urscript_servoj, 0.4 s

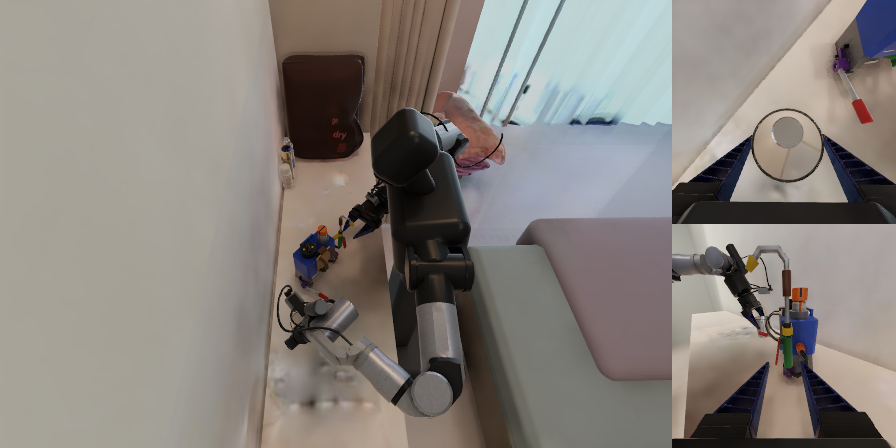R joints 46 -50 20 -135 -159 30 123, 191 -88 95, 65 76 1, 76 -65 0, 47. L joints -5 83 -3 -131 81 61 94, 333 247 63, 34 -36 -87, -73 -68 0, 103. Camera 231 654 1118, 1 -61 -79, -100 -1 0
servoj([0.8010, -0.8801, 0.3407, -2.3496, -2.7795, 0.5278, 2.1440]) # right
rq_move(138) # right
servoj([-0.0913, 1.4527, -0.0453, -2.2894, 1.4128, 1.0727, 1.6352]) # left
rq_move(1) # left

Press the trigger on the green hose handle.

servoj([0.1432, 1.5099, 0.2974, -2.3347, 1.5763, 1.1178, 1.6935]) # left
rq_move(0) # left
